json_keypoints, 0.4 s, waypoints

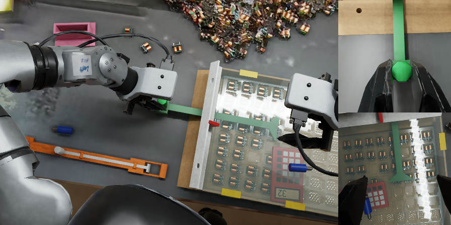R 312 -99 142, -11 48 -87, 98 21 -1, 79. L 253 111 48, 15 -60 -78, -96 -26 2, 18. Camera 100 17 724, 20 11 -97, 47 -88 0
{"right": {"points": [325.7, -156.1, 246.7, 263.8, -108.8, 143.0, 360.4, -88.5, 141.5]}, "left": {"points": [235.0, 183.6, 142.5, 234.4, 106.3, 48.8, 271.1, 116.3, 48.1]}}

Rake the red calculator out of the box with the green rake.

{"right": {"points": [325.7, -155.9, 246.8, 263.3, -108.8, 143.0, 360.8, -88.1, 141.7]}, "left": {"points": [244.8, 161.0, 145.5, 255.2, 86.4, 51.6, 274.4, 92.0, 51.4]}}
